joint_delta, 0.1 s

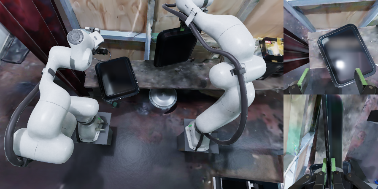R joints 30 5 -9 -88 1 92 95, 541 -190 437, -2 0 -100, -95 -31 2, 7. L joints -2 -62 -12 -161 -5 126 -4, 346 333 376, 45 3 -89, -1 -100 -3, 86. Camera -291 18 1220, 41 1 -91, 8 -100 2

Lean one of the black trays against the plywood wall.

R491562488568523475614493
